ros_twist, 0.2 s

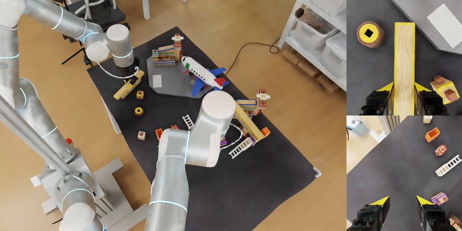R 534 -334 217, 0 0 -100, 70 71 0, 46. L 491 273 47, 1 1 -100, 33 -94 0, 31. Camera 181 -611 1260, 28 41 -87, 83 -56 0

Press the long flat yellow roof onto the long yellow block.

right_twist: {linear: {x: 0.000, y: 0.000, z: 0.000}, angular: {x: 0.00, y: 0.00, z: 0.00}}
right_gripper: {position: 0.047}
left_twist: {linear: {x: -0.003, y: 0.002, z: -0.003}, angular: {x: 0.00, y: 0.00, z: 0.00}}
left_gripper: {position: 0.042}
